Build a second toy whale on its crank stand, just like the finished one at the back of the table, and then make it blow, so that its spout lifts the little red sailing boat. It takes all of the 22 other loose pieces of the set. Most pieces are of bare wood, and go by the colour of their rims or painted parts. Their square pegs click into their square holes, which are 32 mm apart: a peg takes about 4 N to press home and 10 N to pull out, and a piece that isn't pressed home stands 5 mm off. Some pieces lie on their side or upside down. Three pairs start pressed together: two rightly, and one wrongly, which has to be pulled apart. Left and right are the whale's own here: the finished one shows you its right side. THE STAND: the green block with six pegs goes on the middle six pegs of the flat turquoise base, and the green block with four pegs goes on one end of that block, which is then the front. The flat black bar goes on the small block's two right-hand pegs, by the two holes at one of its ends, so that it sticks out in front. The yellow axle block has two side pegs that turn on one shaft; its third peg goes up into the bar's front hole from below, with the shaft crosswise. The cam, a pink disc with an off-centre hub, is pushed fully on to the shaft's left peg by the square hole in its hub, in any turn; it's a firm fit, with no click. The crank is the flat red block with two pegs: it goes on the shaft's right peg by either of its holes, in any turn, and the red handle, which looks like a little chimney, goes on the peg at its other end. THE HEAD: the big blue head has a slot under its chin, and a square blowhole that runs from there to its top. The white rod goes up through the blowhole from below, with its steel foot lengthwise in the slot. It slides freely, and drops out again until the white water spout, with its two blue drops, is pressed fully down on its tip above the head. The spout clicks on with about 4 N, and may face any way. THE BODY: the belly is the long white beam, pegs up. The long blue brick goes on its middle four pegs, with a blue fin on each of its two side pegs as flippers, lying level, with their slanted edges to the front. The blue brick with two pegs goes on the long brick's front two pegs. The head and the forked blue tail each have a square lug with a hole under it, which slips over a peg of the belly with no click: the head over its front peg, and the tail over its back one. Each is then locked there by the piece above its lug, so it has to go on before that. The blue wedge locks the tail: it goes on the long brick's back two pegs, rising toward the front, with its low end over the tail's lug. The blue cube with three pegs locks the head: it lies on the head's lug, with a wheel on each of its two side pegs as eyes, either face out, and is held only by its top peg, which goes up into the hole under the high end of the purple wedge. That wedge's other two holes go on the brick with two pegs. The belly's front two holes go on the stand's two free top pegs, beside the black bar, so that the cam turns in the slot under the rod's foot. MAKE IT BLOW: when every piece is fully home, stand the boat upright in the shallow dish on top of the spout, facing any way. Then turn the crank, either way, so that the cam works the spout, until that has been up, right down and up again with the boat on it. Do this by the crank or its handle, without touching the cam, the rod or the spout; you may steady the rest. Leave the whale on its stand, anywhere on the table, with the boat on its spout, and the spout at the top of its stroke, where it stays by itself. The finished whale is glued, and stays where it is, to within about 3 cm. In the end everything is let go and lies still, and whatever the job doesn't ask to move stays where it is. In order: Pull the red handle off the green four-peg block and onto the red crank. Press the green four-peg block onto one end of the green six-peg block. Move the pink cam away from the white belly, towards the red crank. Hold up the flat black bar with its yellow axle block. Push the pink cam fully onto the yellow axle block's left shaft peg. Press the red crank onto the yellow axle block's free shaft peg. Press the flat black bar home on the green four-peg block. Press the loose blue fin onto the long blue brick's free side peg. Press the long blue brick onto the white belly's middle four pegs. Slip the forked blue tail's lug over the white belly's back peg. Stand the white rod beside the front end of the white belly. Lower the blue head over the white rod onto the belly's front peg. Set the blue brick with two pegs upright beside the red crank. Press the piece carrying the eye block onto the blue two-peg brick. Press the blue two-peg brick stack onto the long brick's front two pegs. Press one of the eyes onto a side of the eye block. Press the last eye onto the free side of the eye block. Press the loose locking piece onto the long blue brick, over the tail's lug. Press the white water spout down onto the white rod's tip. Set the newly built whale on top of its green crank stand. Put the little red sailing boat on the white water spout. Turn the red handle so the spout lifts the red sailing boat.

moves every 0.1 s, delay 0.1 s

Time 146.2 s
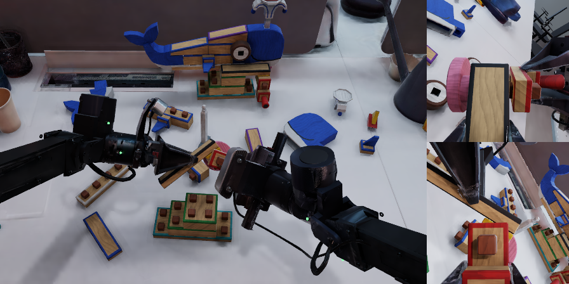C550 R509637352435536567536436569031 L493639357596526508523436427031

R513525504494507494490 L519470471501517487490
R514527503493508493490 L520467467501519486490
R514527502493507494490 L520468467501519486490
R513527501492507494490 L519469466501519487490
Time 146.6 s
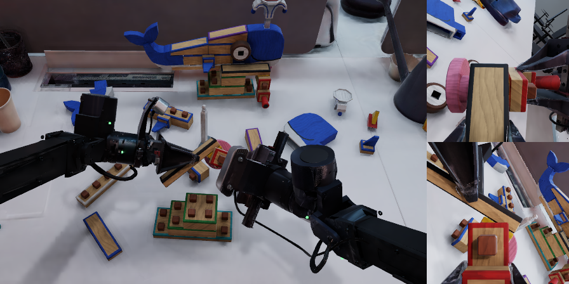C550 R510637353436536568536436568031 L493639358596525509524436427031

R508519499494504496490 L513479474500515491490
R503513497496502497490 L507486480499511494490
R501509497497501498490 L505489484499509495490
R500505497498500499490 L503493488499506496490
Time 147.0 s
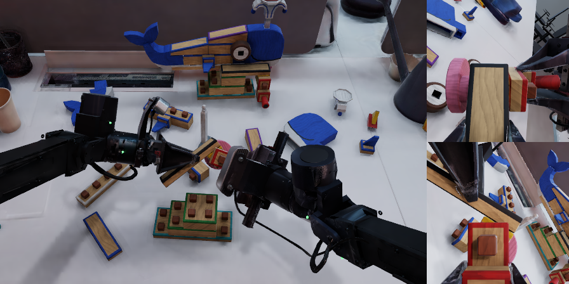C550 R509638353436536568536437568031 L493639358596527509524436427031

R499501497499500500490 L501495492499504497490
R498499497500499500490 L500498496499503498490
R497497497 L499500498499502499490
R496495497501499501490 L498501500500500500490
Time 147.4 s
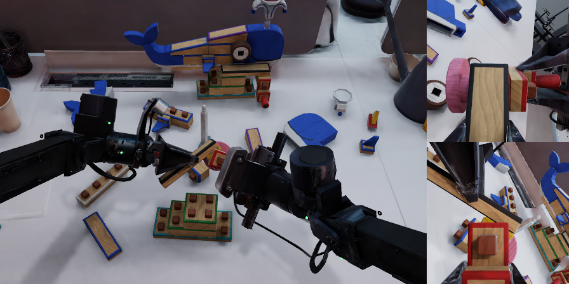C550 R509638352435536567536437569031 L492639357596527508524436427031

R496495497501498501490 L498503502500499501490
R496493497501498502490 L497505504500498502490
R496493497501498502490 L497505504
R497495497 L499504502500499501490
R498498498500499501490 L500502500500500500490
R498497498 L500502501
R498497498 L500502501
R498497498 L500502501
R498497498 L499502501
R498497498 L500502501
R498497498 L500502501
R498498498 L499502501
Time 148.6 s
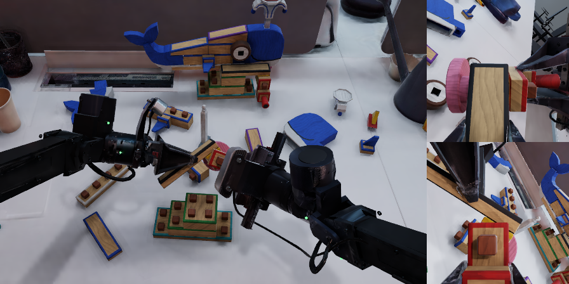C550 R509637352435536567536437569031 L492639357596526508523436427031

R498498498 L499502501
R498499498 L500502501
R499499498 L499503501
R498499499 L499503501
R498499499 L500502501
R499499499 L500502501
L499502501
L499502502
L500502501
L500502501
L499502502
R499499499501499500514 L499502501
R499499499501499500509
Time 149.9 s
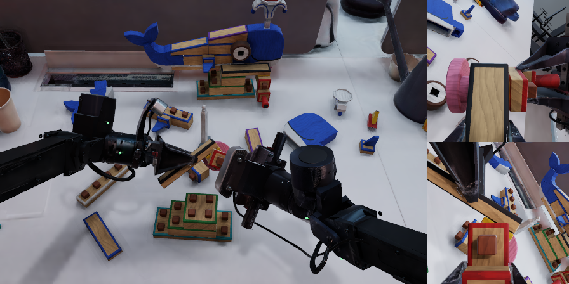C550 R508637352434536566535437569033 L492639357596526508524436427031

R500500501501501500506
R508507506499505497500 L502494496500503498490
R508508506499505497500 L502494496500503498490
R506507503498503498500 L502494496500503498490
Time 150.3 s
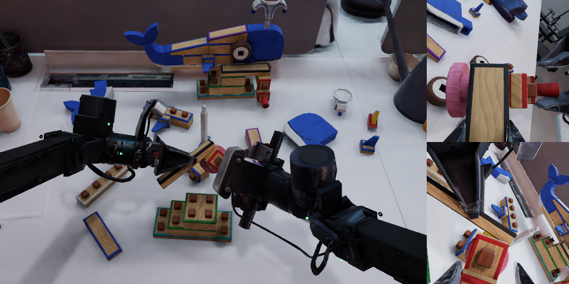C550 R507635351432533565535436569040 L491641358595529510527436428031

R512503496498503498500 L502495497500502498490
R518500489498503498500 L502495497500502498490
R522496482498502498500 L502495498
R521490478
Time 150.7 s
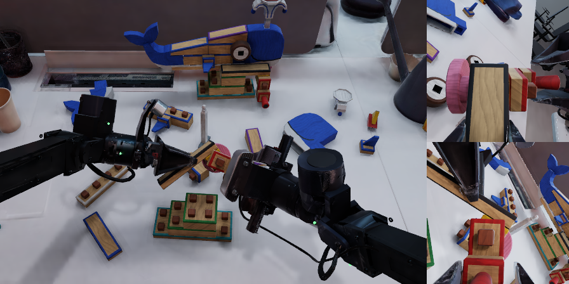C550 R513635348435536567536437569040 L492640357596526507523435427031

R521489479498501501500
R522492482496503502500 L499501501
R526498487492509504500 L499501501
R531502490488513505500 L499501501
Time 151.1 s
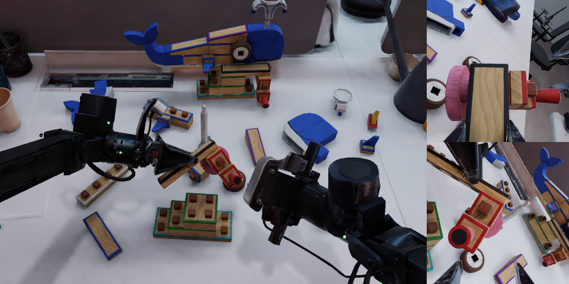C550 R522631342439537570541440568040 L492639357596526507523435427031

R534504494486516506500
R535505495486517506500
R535506495486517506500 L502499493504503502490
R535507495486517506500 L503497485508507504490
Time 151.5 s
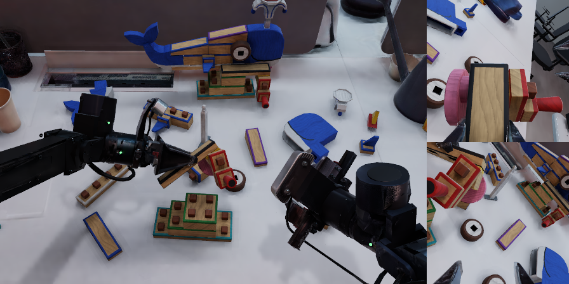C550 R535632340452545575559453566040 L492640357596528508524437427031

R535507495486517506500 L509497480512510508490
R534505496486517506500 L513499479515511510490
R534503497487517507500 L515501479516511512490
R534502496487517507500 L515502480516511512490
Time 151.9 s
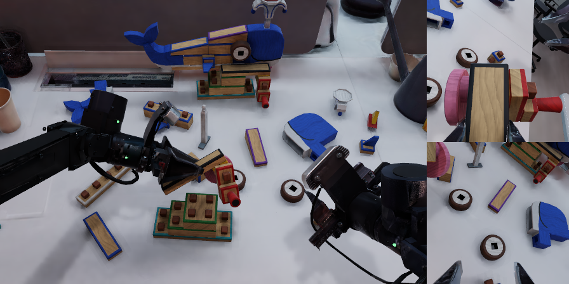C550 R549634339466555576575468557040 L497639349593538500520452415031

R534503495487517507500 L514502481516511512490
R534503495487517506500 L514501481516511511490
R534504496487516506500 L514502481515511511490
R534504496487516506500 L515503481515511512490
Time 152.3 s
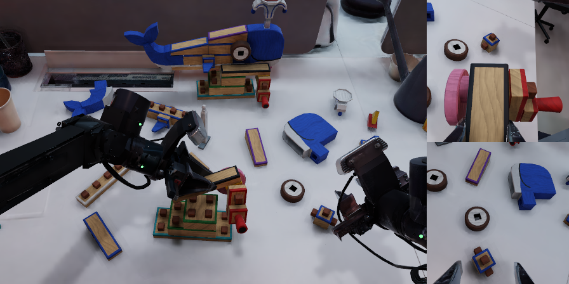C550 R563635338479565573588481543040 L503639342586551496513472405031

R533505495487516507500 L513508483515511512490
R529504495488515507500 L511510486514511511490
R518503496491510505500 L505508492510507508490
R514502496493508505500 L501511497509506507490
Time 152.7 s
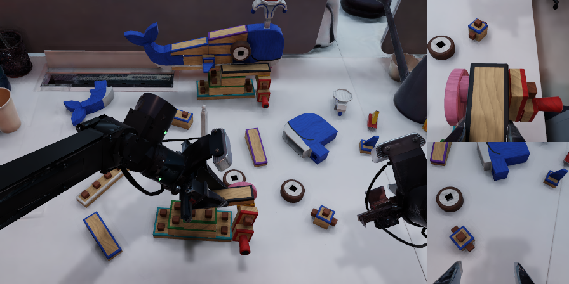C550 R575637337488574566596491527040 L507642337578563495502489401031

R514502497494508504500 L499514500508505506490
R515501498494508504500 L499515500507506506490
R511501498495506503500 L499514500506505506490
R506500498496504502500 L499511500503503504490
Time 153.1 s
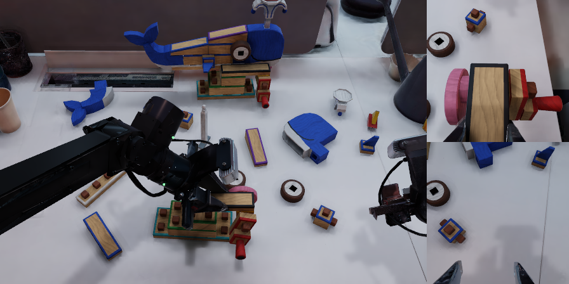C550 R580637336492578562598496518040 L507646337573569497497499400031

R504501498497503502500 L500509500502502502490
R506500499497503502500 L500510500
R507500499497504502500 L500512500
R507500499497504503500 L500513500
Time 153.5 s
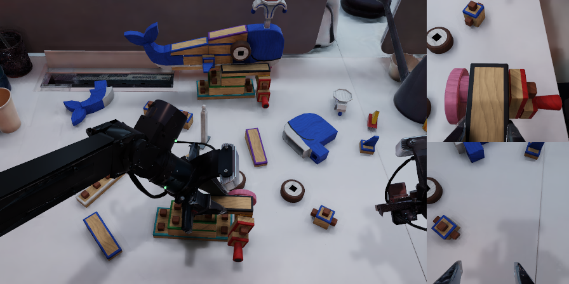C550 R583637336494580559599498514040 L507648337572569497495501400031

R507500499497504503500 L500512500
R504500499498503502500 L500510500
L500507500
L501505500
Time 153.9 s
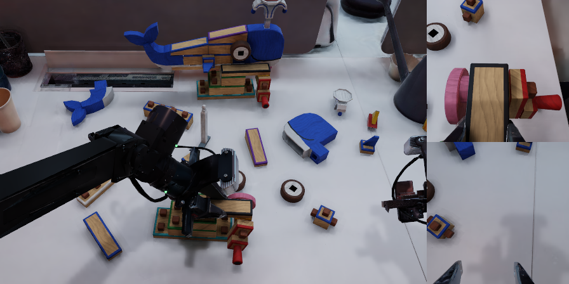C550 R585638336495582558600499510040 L507650337572569497495501400031

L500504500
L500504500
L500503500
L500502500
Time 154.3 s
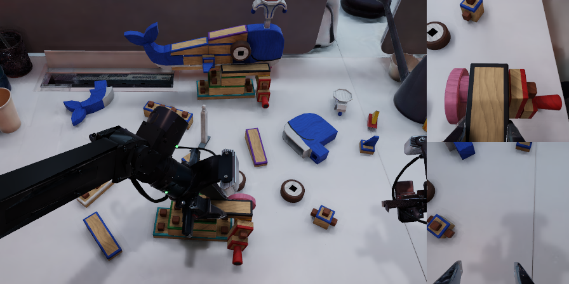C550 R585638336495582557600500509040 L507651337572570497495500400031

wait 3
L499502499
L499503499501500500490
L499503499
L500501500
